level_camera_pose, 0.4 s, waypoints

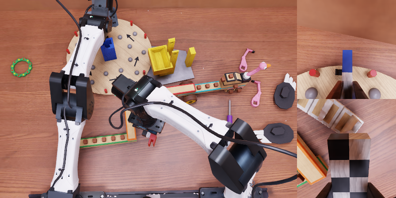R 14 787 178, 7 99 -11, 93 -10 -36, 29. L -164 810 611, -16 72 68, 97 0 23, 9. Camera 895, 1 95 33, 100 -1 0
R503697294507599489593490464029 L459702403484572568597500523009

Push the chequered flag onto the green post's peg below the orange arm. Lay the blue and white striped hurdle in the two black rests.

R504696295505599491593491464000 L458706402484573566597501523000
